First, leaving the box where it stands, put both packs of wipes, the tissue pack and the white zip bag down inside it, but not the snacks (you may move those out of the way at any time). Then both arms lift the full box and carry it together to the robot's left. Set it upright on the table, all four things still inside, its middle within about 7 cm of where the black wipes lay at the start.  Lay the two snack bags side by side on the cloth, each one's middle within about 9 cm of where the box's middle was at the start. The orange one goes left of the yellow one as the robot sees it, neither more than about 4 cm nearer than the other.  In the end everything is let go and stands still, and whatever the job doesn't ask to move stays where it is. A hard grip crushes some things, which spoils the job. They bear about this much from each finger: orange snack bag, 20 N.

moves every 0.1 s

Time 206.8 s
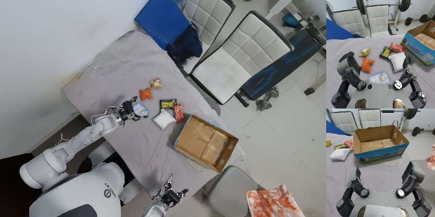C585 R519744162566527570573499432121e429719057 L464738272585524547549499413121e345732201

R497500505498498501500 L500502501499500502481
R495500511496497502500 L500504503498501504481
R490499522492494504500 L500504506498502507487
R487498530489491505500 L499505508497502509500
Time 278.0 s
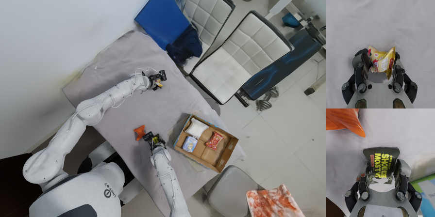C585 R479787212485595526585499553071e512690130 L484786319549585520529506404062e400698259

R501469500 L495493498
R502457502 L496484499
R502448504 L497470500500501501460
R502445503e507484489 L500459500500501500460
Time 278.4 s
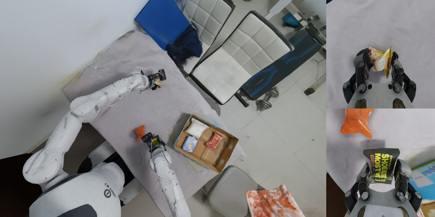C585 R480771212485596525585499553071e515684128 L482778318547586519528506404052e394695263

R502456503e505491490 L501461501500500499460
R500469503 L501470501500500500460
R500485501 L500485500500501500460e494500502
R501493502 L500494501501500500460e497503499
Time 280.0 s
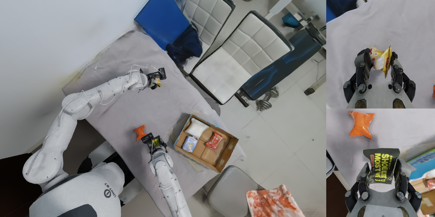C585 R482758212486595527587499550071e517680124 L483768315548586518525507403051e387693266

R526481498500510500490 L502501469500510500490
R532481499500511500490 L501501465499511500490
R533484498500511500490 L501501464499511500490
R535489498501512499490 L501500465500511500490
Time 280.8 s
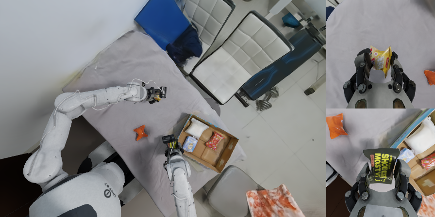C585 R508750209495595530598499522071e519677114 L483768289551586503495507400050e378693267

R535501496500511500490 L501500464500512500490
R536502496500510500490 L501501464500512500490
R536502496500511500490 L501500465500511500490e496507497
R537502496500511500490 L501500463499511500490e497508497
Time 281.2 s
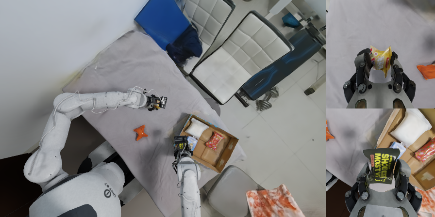C585 R522750207499595530600499507071e519678112 L483768276550586496479507402050e377694267

R536501497500511500490 L502499463499511499490
R536501497500511500490 L503499463499512499490
R536501496500511500490 L502500463499512500490
R536502496500511500490e499507501 L502500463500511500490
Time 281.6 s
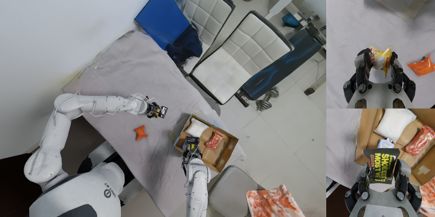C585 R536750206504595530600498492071e519678112 L483768262549586487465507407050e376696267

R536502496500511500490e499508503 L502500462500511500490
R535502497500510501490 L502500462500512500490
R535502497500510500490 L501500463500512500490
R535502497500511500490 L501499463499512500490
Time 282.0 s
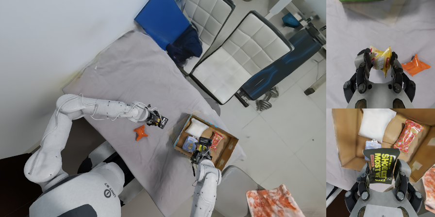C585 R551751204508595529598499478071e519680114 L483769248546586480450507413050e378697266

R535502496500511500490 L502499463499511500490
R536501497500511500490 L502499464500511500490
R536501497500510500490 L502499463500512499490
R533506496500511500490 L502499463500512499490e508509494
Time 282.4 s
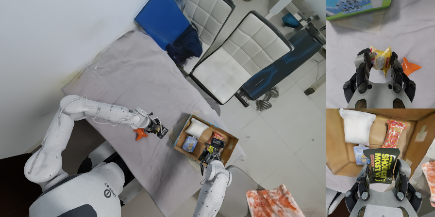C585 R565751202512595527593499464071e518680119 L483769235543586473438507422050e381698265

R533511495500513500490 L502499463499511500490e510510493
R524522494500508500490 L502499462499511500490
R516529493500503500490 L501500463500512500490
R506536492 L500504464500513500490
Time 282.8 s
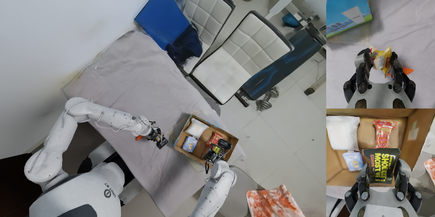C585 R573759200515595527589499455071e516684124 L484769221538587467426506433050e386701262

R501537492 L501507465499513500490
R498538492 L502513469499512500490
R499537492 L501518472500512500490
R499532493 L500523478500512500490
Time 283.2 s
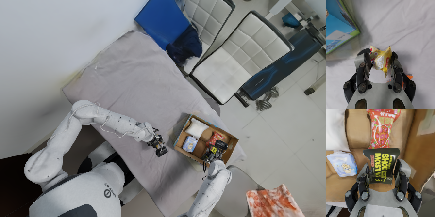C585 R573773197514595527589499455071e514689125 L484775210532586461415507447050e391704259

R498527495e493517505 L499526481499511500490
R499521496e494515505 L499525489499507501490
R497519498 L499523493500504501490
R499510499500500500520 L500517497
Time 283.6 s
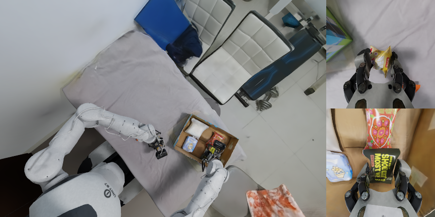C585 R573780196515595527589499455071e512694127 L485782206529586457411508455050e395707256

R499505499500500500520 L497517498
R499503500500500500518 L494515500500500502526
L491514501501500503526
R500492500 L491511501501500503522e502495503
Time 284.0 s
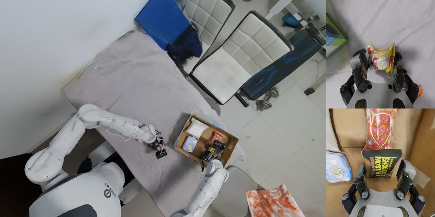C585 R573780196514595526589499455090e513694127 L484786206527586457411506455073e396707255

R500482500 L498499499500500500505e503492505
R501470503 L501489501
R501464506 L500483499
R501469507 L502484499
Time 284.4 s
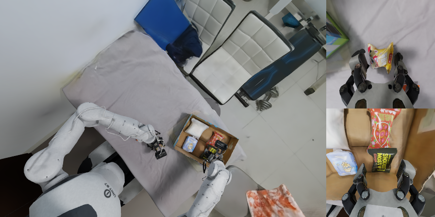C585 R573769197514595526589499455090e515689123 L483783206527586458411506455075e396704257

R502462509 L502472499
R502453511 L501459499
R503455512 L504460499
R503467509 L503469500
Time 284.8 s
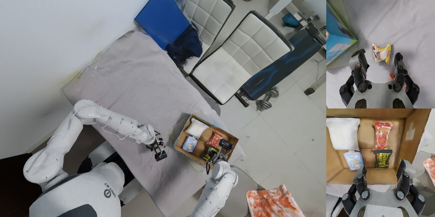C585 R574754200514595526589499455090e516683124 L483770206527586458411506455075e395700260

R501485504 L501484499
R500495503 L502493500
hold
hold
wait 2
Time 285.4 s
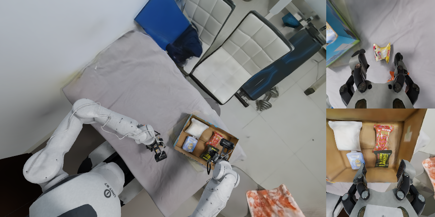C585 R574751202515595527589499455090e516682124 L484767206528586458411507455075e395699261

R501501499500500500464 L502498501499496500479
R503501498501500500464 L505497503499493501479
R504500498501500499475 L509494506499487501487
R504500498502501499494 L512491508498482501500
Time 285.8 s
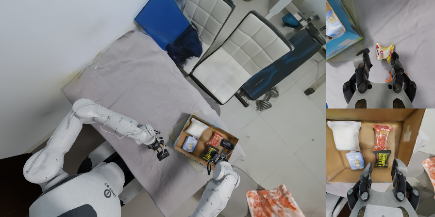C585 R575751201515595528589499455055e517682123 L487765208533586461418505443055e395699261

R504500498 L513490508498481501500
R504500498502500499500 L512491510498481501500
R506499498503500499500 L513491509498481501500
R507500496503500499500 L513491508498481501500
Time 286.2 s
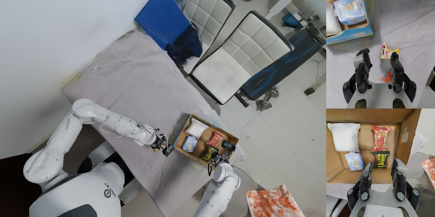C585 R576751200516594530589499455055e517682121 L491762212540586468435502424055e394700261

R508500495503500498500 L513490507498481501500
R508500496504499498500 L513490507497481501500
R509499496504500498500 L513491507497481501500
R509500495504500498500 L513492508498481501500e505510492
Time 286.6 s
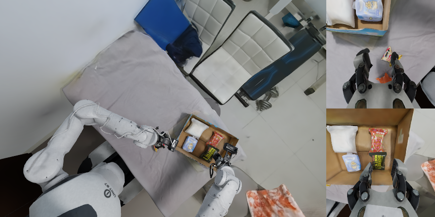C585 R580751198519592535589499455055e518683118 L497758217547586480463499407055e396701259

R508500495504500498500 L513492508498481501500e507510491
R509500495504500498500 L514493508498481500500
R509499495504500498500 L514494510498481501500
R509499495504500498500 L514495509498481501500
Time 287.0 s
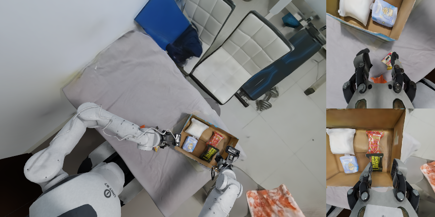C585 R583751197521589539589499455055e518684114 L501756220549586490486496401055e398704256

R509499495504500498500 L515494510498480501500
R509499495504500498500 L515494510498480501500
R509499495504500498500 L515495511498481501500
R509500495504500498500 L515496510498481501500
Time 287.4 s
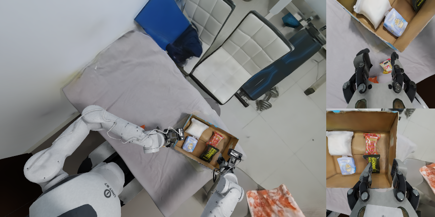C585 R586751194524586545589499454055e518685111 L508754224549587503519493402055e405704252

R508500495504500499500 L515496511498480501500
R508499495504500499500 L515496510498481501500
R510498495505500498500 L515497511499481501500
R510499494504500498500 L516497511499480501500
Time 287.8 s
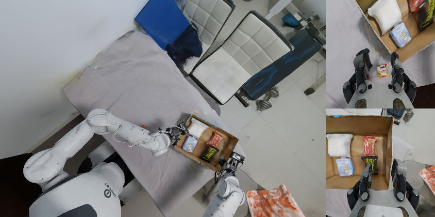C585 R589751193525583550589500455055e518685108 L513753229545588515546491411055e412704247

R510500493504500498500 L516498511498480501500
R509499495504500498500 L515498511498480501500
R509499494504501498500 L515499512498480501500
R508499495503500498500 L514502507496481501500
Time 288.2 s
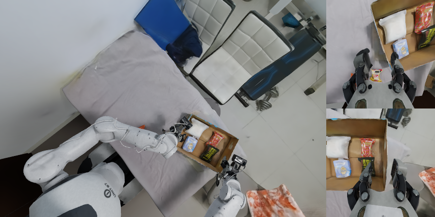C585 R592751191528580554589500454055e518686106 L519751234540588525566492425055e419706238

R505500496 L507505501496488502500
R505499498502500499500 L506505501496490502500
R505499498 L507502506498488501500
R505499496502501499500 L507502503497488501500
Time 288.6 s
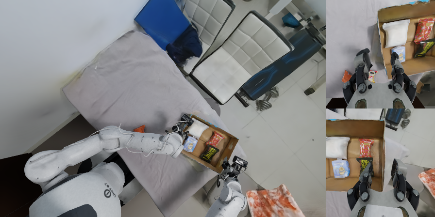C585 R594751190529578556589500455055e518686105 L523751236533590530580491440055e425708225

R504499497 L505504499497492501500
R504499498502500499500 L504503501498494501500
R504499499 L505502503499493500500
R504499497 L506500503499492500500
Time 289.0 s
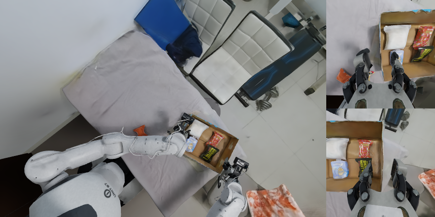C585 R596751189529577557589500455055e518687105 L525752238529590532585490449055e429706217

R504499498502500499500 L505501501498492501500
R503499499 L504501501498494501500
R502500498 L502501500498497500500
hold
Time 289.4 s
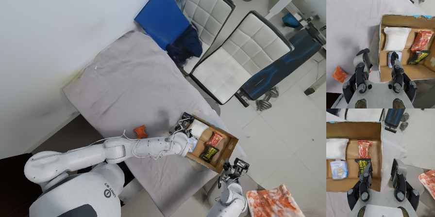C585 R596751189530575558589500455055e518687104 L526752238526591531589490455055e432703212

hold
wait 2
R501503499 L500504500
R500507499 L500508501501500500500
R499517499501500500500 L499518499
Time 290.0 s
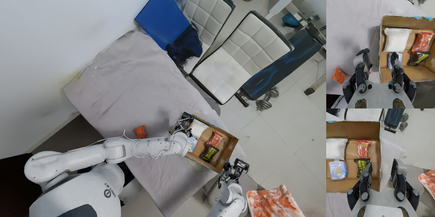C585 R597752188530575559589500454055e517688105 L527754239527591533589490455055e432704212

R498523501 L499524499
R498529499 L498528498
R498529500 L498528498
R499525500 L499525498
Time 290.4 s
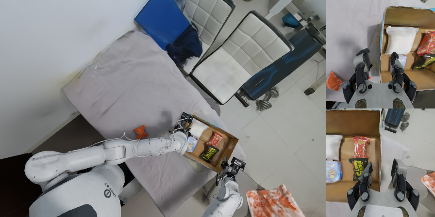C585 R597762188530574560589500455055e516692108 L526764239527590533589490455055e432705210

R499520500 L499520498
R499512500499501500460 L499512498500501500460
R498508500499500500460 L500506498500501500460
R498503501500500500460 L500503499500500500460
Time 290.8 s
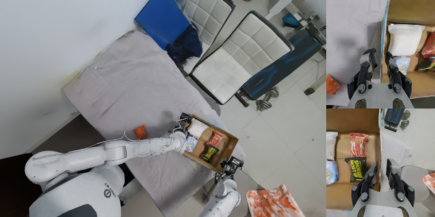C585 R596766189530574559589500454017e516693110 L526768238527591533589490455017e432705209

R499502501500500500476 L501501499500500500477
R502501498500501500490 L500500501500500500490
R503501496 L499500503500500500495
R503501496 L499500503500500500495
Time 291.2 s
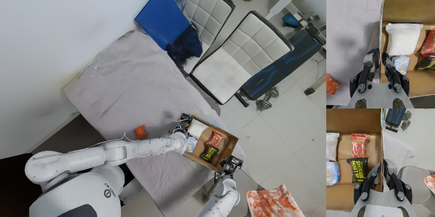C585 R596766190530574560589501455005e516694110 L527768238527591532588490454006e432705209

R503501496 L499500503501499500495
R503496496 L499495503
R503491496 L499490503
R503485496 L500484504
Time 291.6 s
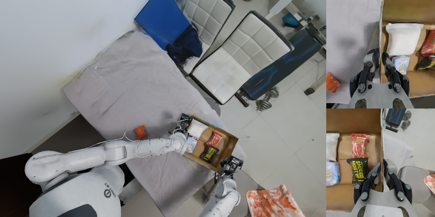C585 R595764190530574560589501455005e516693109 L526766237526591532588490454006e432705209

R503481496 L501480504
R504482496 L501481504
R504485496 L501482505
R503492496 L501489505
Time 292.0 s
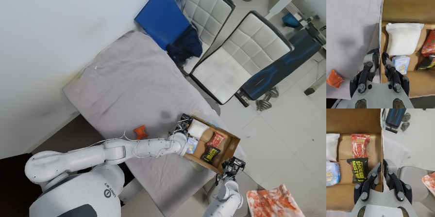C585 R595758190530574560589501455004e517690106 L526761237527591532588490454006e431705210

R504497496 L501494505
R503500496 L500497504
R503500495 L500497504
R503500495 L500498504
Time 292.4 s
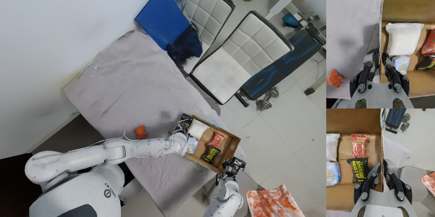C585 R596757190530574560589501455004e517690106 L526760237527591532588490454006e431705211

R503500495 L501498504
R503501495 L501498504
R503501495 L501497504
R503501495 L501497504
R503501495 L500497504
R502501497 L499497505
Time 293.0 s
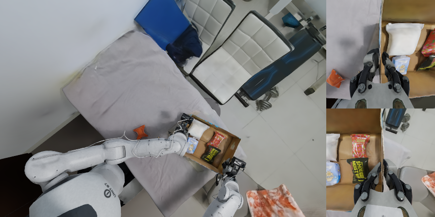C585 R595757190530574561589501455004e517690106 L526760237527591532588490454005e431706211

R501500498 L498497507
R497500502 L494497511
R493500505 L490496514
R489499509 L486496518
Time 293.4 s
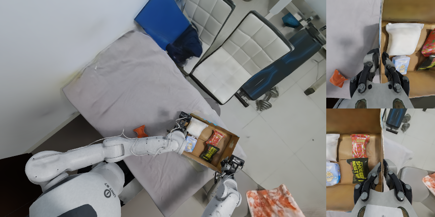C585 R593756193530574560589501455004e517690105 L523760240527591532589490455005e428709213

R486499511 L484496521
R482499516 L480496525
R479500518 L477496528
R478501520 L475496529e482517505
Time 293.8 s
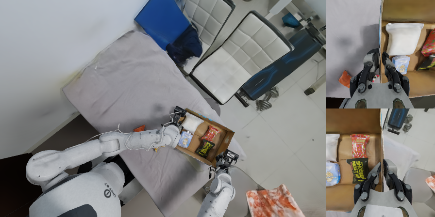C585 R584756201530574560589501454004e517690105 L515759249527591532588490454005e422714219

R477501521 L474497530e483516500
R477502521 L474499528
R477503521 L474499529
R477503522e496510510 L474498530
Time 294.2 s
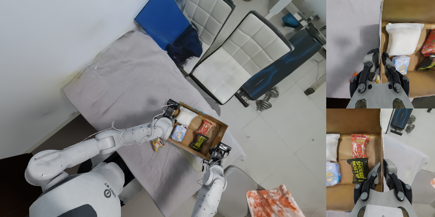C585 R575755212530574560589501454004e516692108 L505759259527591532588490454005e415720220

R477503521e496511511 L474498529e486511500
R477503522 L473498530e493510485
R478503521 L474499528
R478503521 L474499527
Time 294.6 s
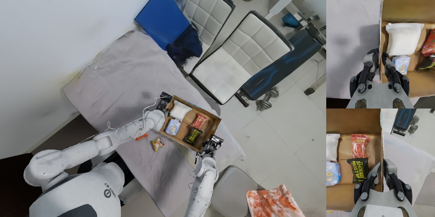C585 R565756222530574561589501454004e515695114 L495759270527591532588491454005e411724218

R478502521 L473498528e498505488
R478502521 L473498528
R478503521 L473498528
R478503522 L473497529
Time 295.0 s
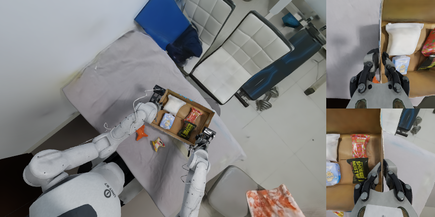C585 R555756232530574561589501454004e513696120 L485759280527591532588490454005e410725215

R478503522 L473498529
R478503522e490509520 L473498528
R477503522e489509521 L473497529e501499501
R478504521 L473497529
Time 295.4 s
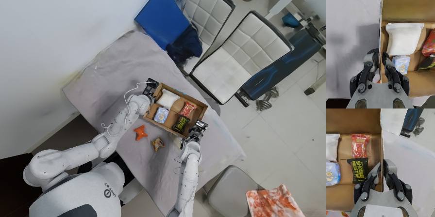C585 R545756242530574560589501455004e510699128 L475759290527591532588490454005e409726215

R480503521 L475497527
R483506517 L478500524
R486510514 L481504521e496501507
R492516508 L487509515
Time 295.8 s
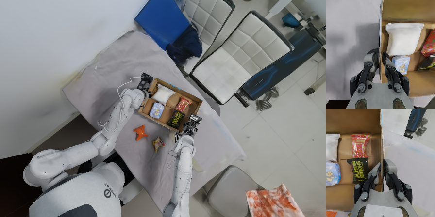C585 R537758250530574561589501455004e506700135 L468761298527591532588490454005e407726218

R496520504 L491514511
R500521499 L495515507
R501521497 L496514505
R503516496 L497509504
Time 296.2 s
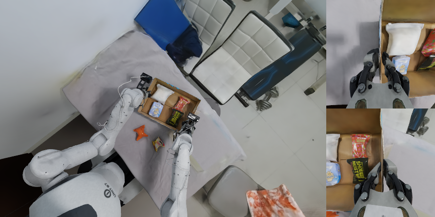C585 R536764251530574561589501455004e504702138 L467767299527591532588490454005e406727218

R503512496 L497505504
R504506497498500500540 L499500504501500500540
R503504497498500500540 L498499504501500500540
R501501499500500500535e498504499 L499499502500500500534
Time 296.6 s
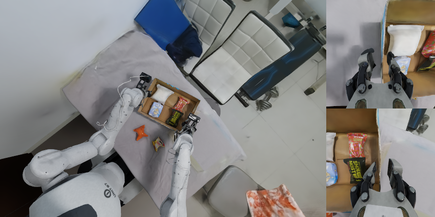C585 R538766250531575559589500454038e504703138 L466768300527591533589490455039e405727218

R498499501500500500516 L501500499500501500514
R496492501500500501505 L501491499
R496482502 L501482499
R498470501 L500469499
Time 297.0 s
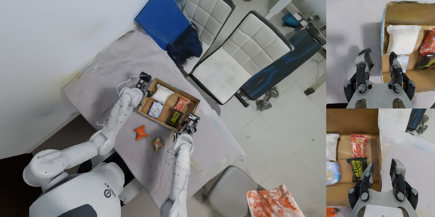C585 R537762250530575559589500454047e504702137 L466764300526591532589491455047e408726217

R498463500 L499463499
R494454498501500500540 L492456497e567459460
R495469498501499500540 L501472490497499496500
R498486501501499499531 L503488495498498496500
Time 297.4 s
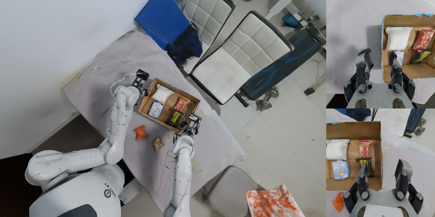C585 R536750249530575559589501454083e508698135 L463751300526590533589491454047e422716208

R500499500500500500511
L501500498
hold
hold
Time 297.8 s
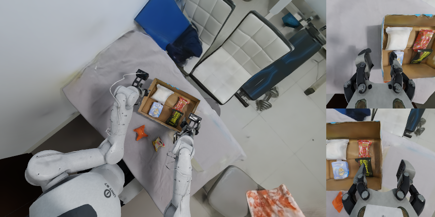C585 R536750249530575559589500454089e508698134 L463751299527590533589491455047e423716208

hold
hold
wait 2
R495500496499498500500 L499499502500502499500
R490500493497495500500 L498498505501504499500
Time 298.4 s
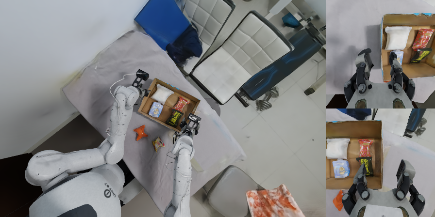C585 R534749249529575559590500456089e508697134 L463751299528590533588490453047e422716209

R483501486495491499500 L496497510503506498500
R477500482494488499500 L496496511504507498500
R474500480493487499500 L494495514504509498500
R474499479493487499500 L494494516505511497500e488508515
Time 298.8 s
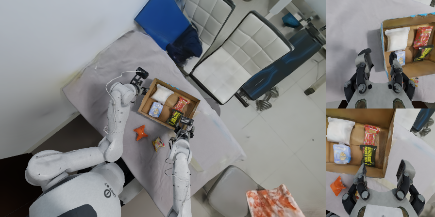C585 R524750242519581556596497472089e511696129 L463749304535588533581489442047e421718212

R474500479493486499500 L492494518505510497500e486509517
R475502479493486499500 L491495516505510498500
R475503479492487499500e503501491 L493495516505511497500
R474504479492487499500e502502492 L494495516505511497500
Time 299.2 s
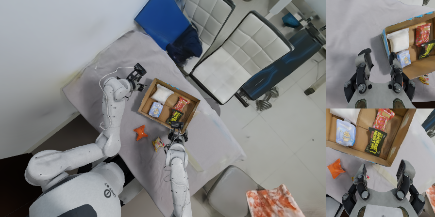C585 R514751233510586549599493492089e513694124 L460747310544583533570491429047e417720218

R473505481493487500500 L493495517505510497500
R474507480493486500500 L495494516505511497500
R474508480493486500500 L494494516505511497500
R475509480493487499500 L494494516504511497500
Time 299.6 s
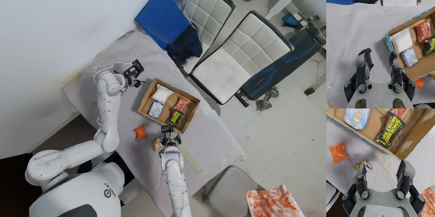C585 R503754226501591542599494512089e514694122 L457745316552579531557494418047e415719223

R475510480492487499500 L495494516504510496500
R475511479492486499500 L500492514504510494500e503490515
R475512480493486500500 L495494515505511496500e476509521
R475513481493487500500 L494494516504511497500
